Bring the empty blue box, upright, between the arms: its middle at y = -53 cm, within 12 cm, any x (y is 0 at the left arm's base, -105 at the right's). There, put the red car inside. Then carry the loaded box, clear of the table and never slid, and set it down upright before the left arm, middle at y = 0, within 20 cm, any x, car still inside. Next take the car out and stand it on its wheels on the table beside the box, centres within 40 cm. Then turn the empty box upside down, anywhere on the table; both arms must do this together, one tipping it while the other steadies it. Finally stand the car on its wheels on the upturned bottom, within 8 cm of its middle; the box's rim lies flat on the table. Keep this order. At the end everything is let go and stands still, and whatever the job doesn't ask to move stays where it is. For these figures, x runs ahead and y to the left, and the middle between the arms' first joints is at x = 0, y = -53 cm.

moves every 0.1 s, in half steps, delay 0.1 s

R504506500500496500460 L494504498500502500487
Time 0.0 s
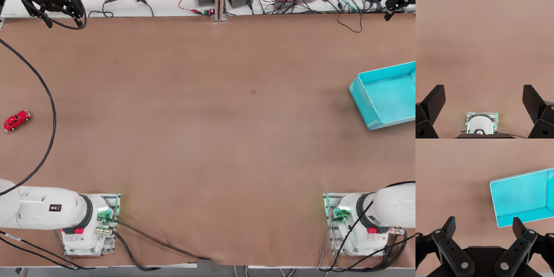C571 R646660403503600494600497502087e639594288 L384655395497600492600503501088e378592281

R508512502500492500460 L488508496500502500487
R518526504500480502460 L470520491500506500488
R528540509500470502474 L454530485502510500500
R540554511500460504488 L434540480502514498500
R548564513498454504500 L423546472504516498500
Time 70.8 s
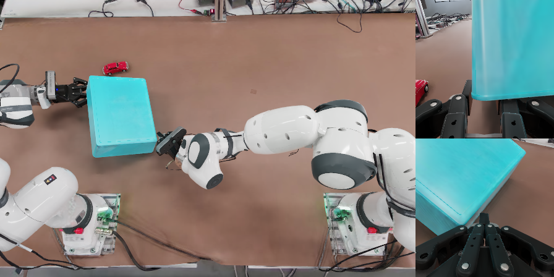C571 R442742340436545562570502571001e571638296 L373739389596522520519506402028e332625312

R466536483500482494500 L452580511487498530500
R470536483500484494500 L460568515489496528500
R474536483498486494500 L466558517489496524500
R478536485498488494500 L470538515489496526500
R482534488500488496500 L470520513487496530500e518476494
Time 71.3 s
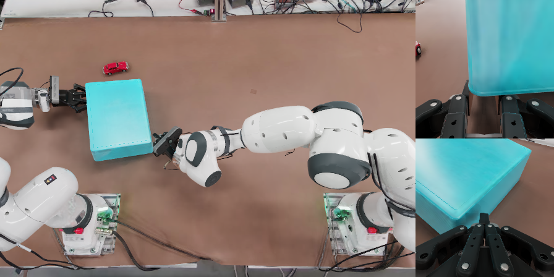C571 R438742339433546559566501575001e570641297 L367752387591537518518504402028e331627312

R484534488500488496500 L468508511487496534500e526462487
R484536488498490496500 L468494507487496536500
R486536488498490496500 L466486503487496538500
R486536488498490496500 L466488495487494538500
R486536488498490496500 L470488491487494538500
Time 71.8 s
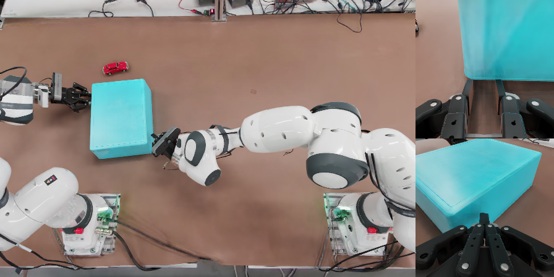C571 R437742338431545557564501577001e570642297 L363757389582555515516502401028e335623312

R486534488496490496500 L468490489485494540500
R488534488496492496500 L466482493487494534500
R490534490496492496500 L462470501489494528500
R492536490498494496500 L452448515491492530500
R494536490498494494500 L441432525491492532500
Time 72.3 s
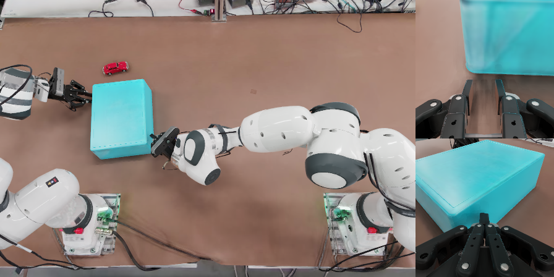C571 R435742338430545556563501578001e570643297 L359755388571570511516500401028e342616310

R494536492498494494500 L447436525493492530500
R500530492498494496500 L459428539493492532540
R506520496 L469428551493492534540
R510508500 L477440551495490530540
R522496503 L488440566495490530531
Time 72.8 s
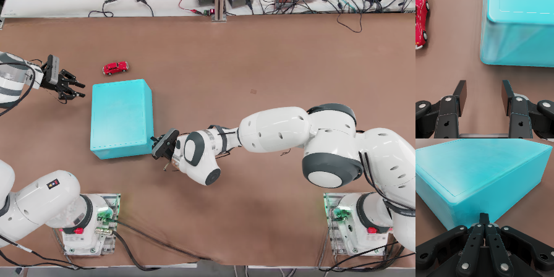C571 R435747337430547554561500580001e569645298 L353744393558581508516498401050e349609306

R532488501 L496442574495490530518
R540486497 L498446574495490528505
R560474495 L508446584497490532500
R578460496 L512448588497490534500
R576454496 L508458576497490528500
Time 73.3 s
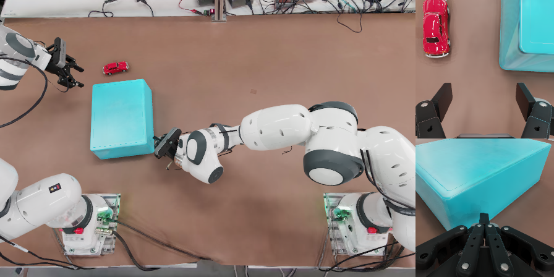C571 R438747338429547553559500580001e570644299 L356736404543590505517497402075e357606306

R588438496 L518470574497490530500
R596428496 L522484573497490532500
R586436496 L515492560499490526500
R586438496 L524500567499492526500
R580442496 L522506569499492528500
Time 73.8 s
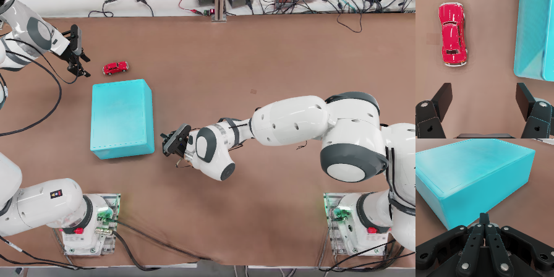C571 R446741338429548552559500581001e575634299 L362732412527596502519497402075e364606309

R572450496e554428495 L518508566499490526500
R562458495e548440497 L520508567501490522500
R554464497 L515506562502490520500
R546472501 L509504558502492518500
R540474501 L503502554504492516500
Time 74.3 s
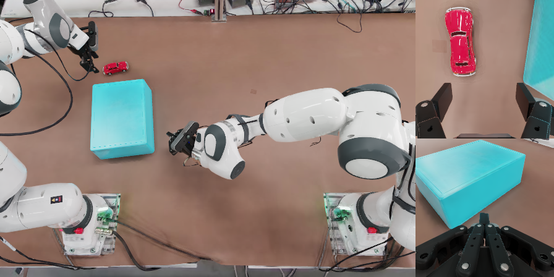C571 R454735337429548551559501581001e581626299 L369734418512599499519497402075e369609313

R536474499 L503498548502492512500
R534476499502504502500 L499496542502492510500
R532476501502504502500 L499496538502492510500
R530478501502504502500 L499494536502492510500
R530478503502506504500 L501494536502492510500
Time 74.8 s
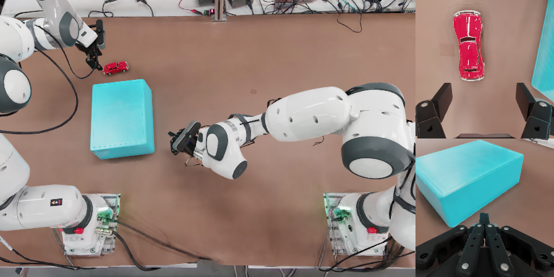C571 R456734337429549551559500581001e583624299 L372735423505600499519499402075e372612317

R528480501502506504500 L501494534500492510500
R528480501502504504500 L497494530500492508500
R526482499e520476498 L493492528502492504500
R524490497 L491492526502492504500
R518498496 L489492524502492502500
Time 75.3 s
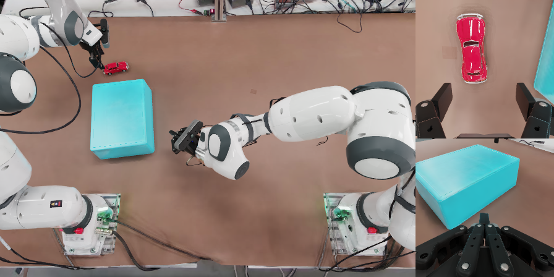C571 R457731338429547553560501580001e584622299 L374736424501600499520498402075e374613318

R510506496 L489490524502492502500
R500508498 L494492520502494502500
R494506498 L498496514
R492504500 L500500508
R492504502
